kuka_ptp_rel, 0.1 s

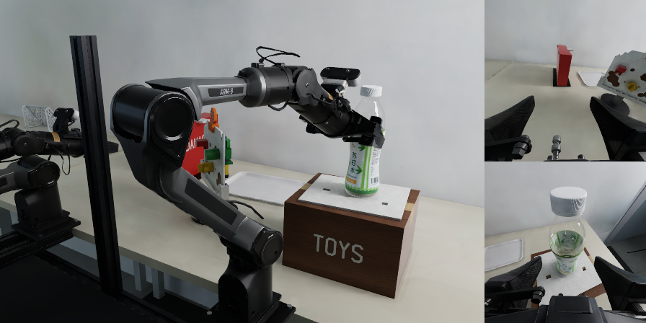R joints -14 48 -39 -3 29 3, 263 -374 289, 82 -23 -52, -27 -96 0, 100. L joints -4 1 1 4 20 -8, 178 289 185, 96 -6 -26, -4 -100 7, 100. Camera -507 -614 491, 79 52 -31, 55 -84 0

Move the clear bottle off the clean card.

R: PTP_REL {A1 -0.24, A2 0.65, A3 0.05, A4 0.53, A5 -0.77, A6 -0.57}
